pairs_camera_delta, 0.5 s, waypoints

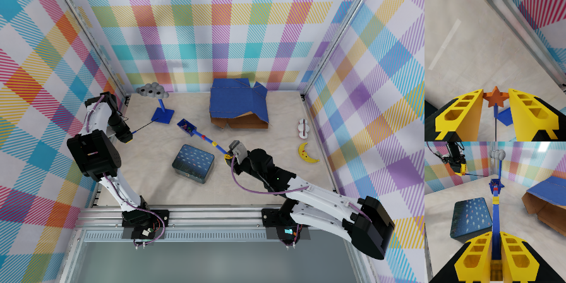R 68 58 760, -67 -33 66, 67 -66 35, 11. L -426 -24 877, -7 49 87, -66 -67 33, 39. Camera 850, -2 -51 -86

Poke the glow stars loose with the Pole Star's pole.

R: grip=-11 | L: position x=-1 y=+32 z=+70 rotation rx=-0.7 ry=+1.9 rz=-3.0 grip=-39
